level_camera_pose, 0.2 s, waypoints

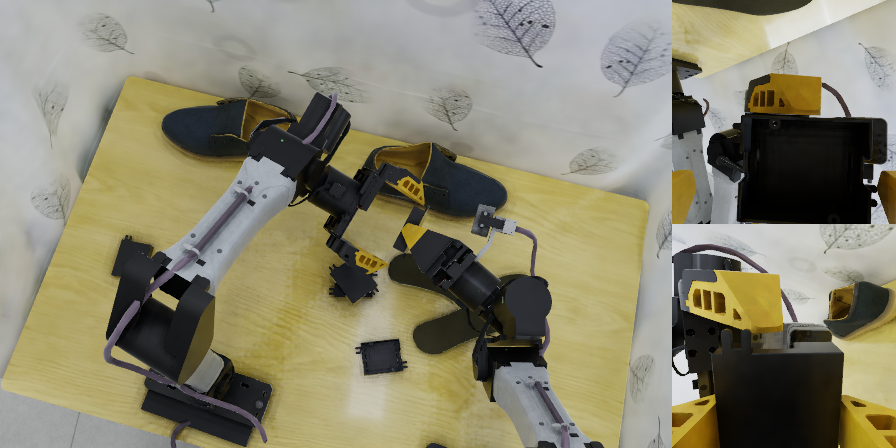R 110 841 241, -73 0 68, 22 95 24, 52. L 86 835 243, 83 42 -38, 51 -28 81, 93. Camera 1051, 0 96 29, 100 0 0
R527710310427500568522595524052 L522709311583542462551472581093

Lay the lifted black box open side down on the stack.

R528711307427508568531592523012 L517706318582546467554455571094
